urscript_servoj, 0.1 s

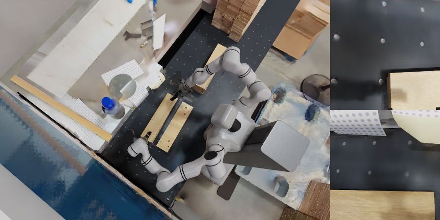R joints -61 -69 -30 -97 -17 -8 204, 392 -41 83, 29 29 -91, 16 -95 -26, 62. L joints -39 -70 93 72 100 99 -198, 370 302 84, 8 -24 -97, 5 -97 25, 62. Camera 210 329 1306, 14 -20 -97, -82 -57 0
servoj([-1.0671, -1.1994, -0.5313, -1.6961, -0.3013, -0.1444, 3.5560]) # right
rq_move(0) # right
servoj([-0.6746, -1.2188, 1.6232, 1.2603, 1.7490, 1.7320, -3.4532]) # left
rq_move(0) # left

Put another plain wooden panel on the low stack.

servoj([-1.1231, -1.2624, -0.5299, -1.6500, -0.3097, -0.1036, 3.5449]) # right
servoj([-0.6823, -1.2623, 1.6528, 1.1960, 1.7847, 1.6823, -3.4089]) # left
